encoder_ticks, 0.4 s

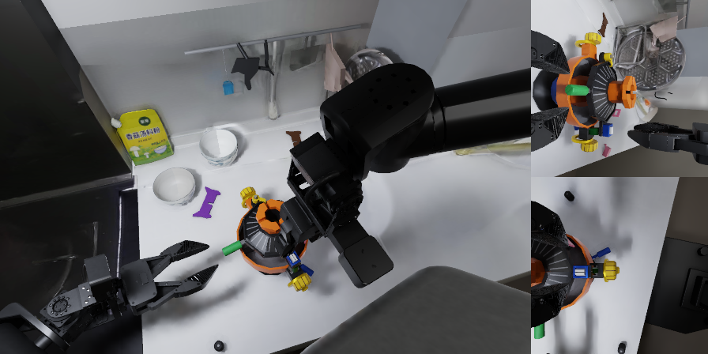R joints -125 -32 112 -116 -11 -26 73, 330 -39 223, 3 1 -100, -24 97 1, 47. L joints -120 80 -158 -115 63 -27 -31, 372 140 167, 25 -93 -25, -97 -26 0, 43. Camera 143 81 766, 54 -15 -83, -26 -97 0
630,1685,3324,729,1923,1753,2875,47,684,2963,247,739,2769,1740,1701,43

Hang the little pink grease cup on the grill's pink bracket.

629,1523,3339,685,2033,1671,2843,47,684,2963,247,739,2769,1740,1701,42
